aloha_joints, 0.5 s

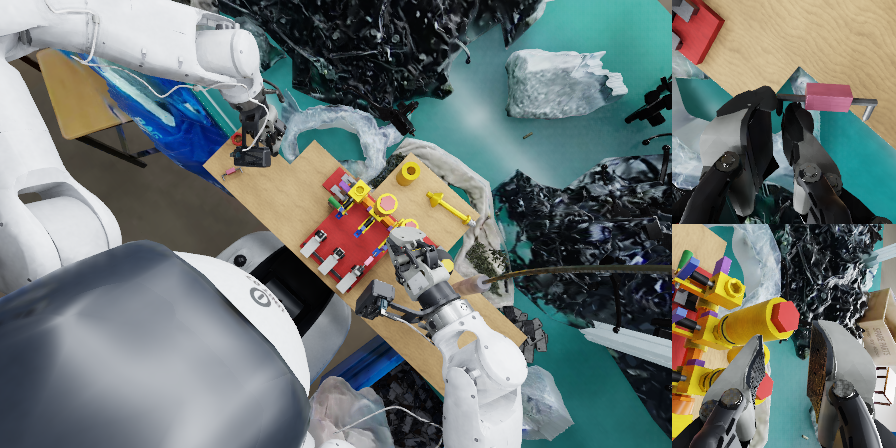R joints -68 -21 74 -132 -76 -46 -2, 337 -87 360, 27 87 -40, 64 15 75, 26. L joints -38 -32 59 -107 99 -37 34, 323 239 184, -14 -40 -91, -60 76 -24, 3. Camera 241 -31 985, 6 6 -100, 69 -73 0
[-0.656, -0.566, 1.021, -1.872, 1.724, -0.638, 0.593, 0.02, -1.193, -0.364, 1.295, -2.312, -1.334, -0.795, -0.034, 0.22]

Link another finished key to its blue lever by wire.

[-0.645, -0.632, 0.952, -1.724, 1.502, -0.648, 0.733, 0.00, -0.588, -0.711, 0.815, -2.294, -1.073, -0.889, 0.692, 0.23]
